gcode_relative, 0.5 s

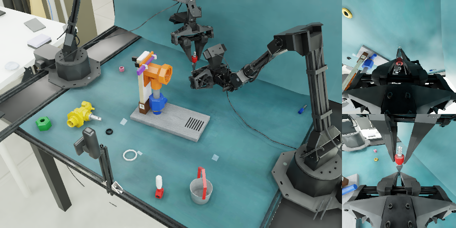R 209 37 69, 33 89 -30, 94 -35 0, 6. L 216 49 127, -19 -24 -95, 82 -58 -1, 22. Camera -682 -439 796, 61 40 -69, 55 -84 0

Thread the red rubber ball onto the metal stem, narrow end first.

T1 G91 G1 X0.5 Y0.4 Z0.0 A0.2 B0.2 C-0.2 S0.0
T2 G91 G1 X-0.7 Y-0.1 Z-0.4 A0.0 B0.2 C0.0 S32.2
